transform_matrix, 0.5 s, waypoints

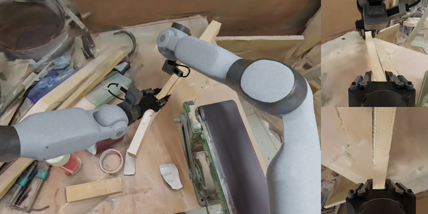R 749 -244 97, 42 -37 -83, 64 77 -1, 29. L 593 -107 106, 52 -66 -54, -78 -62 0, 37. Camera 168 -16 883, 43 -7 -90, -16 -99 0
right matrix: -0.639 0.642 0.425 0.749 0.527 0.767 -0.365 -0.244 -0.560 -0.009 -0.828 0.097; gripper: 0.029
left matrix: 0.337 -0.784 0.521 0.593 -0.426 -0.620 -0.659 -0.107 0.840 0.000 -0.543 0.106; gripper: 0.037

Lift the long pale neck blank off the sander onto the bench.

right matrix: -0.653 0.620 0.434 0.760 0.513 0.784 -0.350 -0.243 -0.558 -0.006 -0.830 0.072; gripper: 0.000
left matrix: 0.345 -0.767 0.541 0.600 -0.421 -0.642 -0.641 -0.115 0.839 -0.007 -0.544 0.080; gripper: 0.000
